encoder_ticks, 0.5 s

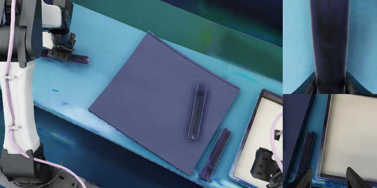R joints -16 80 30 -12 -12 -20, 290 -274 203, 51 8 -86, 14 -99 -1, 41. L joints 23 145 86 -30 -10 -81, 371 421 31, -6 17 -98, 97 24 -2, 31. Camera 65 -25 959, 30 14 -94, 43 -90 0
1870,2957,2390,1913,1908,1815,41,2307,3701,3028,1703,1929,1130,31

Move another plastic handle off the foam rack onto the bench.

1870,2957,2390,1913,1908,1815,41,2314,3727,3042,1724,1913,1124,20
